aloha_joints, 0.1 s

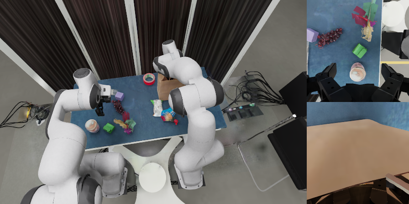R joints 16 20 -12 -108 -8 112 -33, 557 -244 186, -25 -23 -94, -3 -97 24, 44. L joints 0 -40 0 -153 0 112 44, 327 252 314, -3 0 -100, -100 -2 3, 85. Camera -133 -22 1202, 47 -3 -88, -9 -100 -2
[-0.007, -0.700, 0.008, -2.672, 0.007, 1.947, 0.767, 1.00, 0.277, 0.353, -0.209, -1.883, -0.147, 1.951, -0.576, 0.51]

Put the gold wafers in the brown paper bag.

[-0.007, -0.700, 0.008, -2.672, 0.007, 1.947, 0.767, 1.00, 0.276, 0.350, -0.210, -1.890, -0.150, 1.954, -0.574, 0.29]
